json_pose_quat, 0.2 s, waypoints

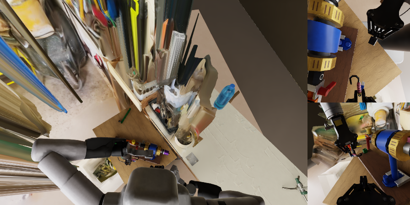R 201 25 44, 46 88 -13, 82 -47 -33, 0. L 239 155 63, -1 -8 -100, -100 -1 1, 10. Camera 37 12 1202, 47 2 -88, 5 -100 1
{"right": {"position": [0.201, 0.025, 0.044], "rotation": [0.432, -0.698, -0.275, -0.500], "gripper": 0.000}, "left": {"position": [0.239, 0.155, 0.063], "rotation": [0.032, 0.711, -0.702, 0.022], "gripper": 0.010}}

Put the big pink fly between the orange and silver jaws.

{"left": {"position": [0.244, 0.160, 0.075], "rotation": [0.036, 0.711, -0.702, 0.025], "gripper": 0.000}}
